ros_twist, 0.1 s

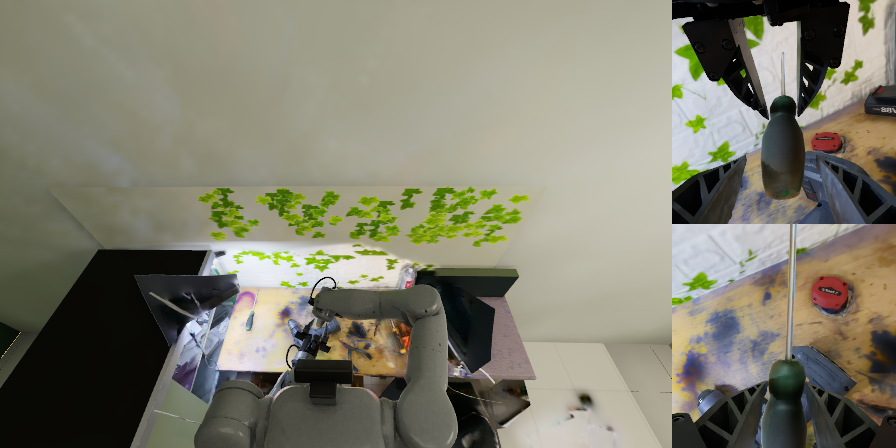R 439 44 156, 35 7 -93, -32 -93 -19, 26. L 391 68 134, 94 -23 -24, -30 -90 -32, 49. Camera -103 -43 1277, 67 4 -74, 3 -100 -3

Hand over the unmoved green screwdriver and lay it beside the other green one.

right_twist: {linear: {x: 0.000, y: 0.000, z: 0.000}, angular: {x: 0.00, y: 0.00, z: 0.00}}
right_gripper: {position: 0.000}
left_twist: {linear: {x: -0.006, y: -0.004, z: 0.001}, angular: {x: 0.00, y: 0.00, z: 0.00}}
left_gripper: {position: 0.007}
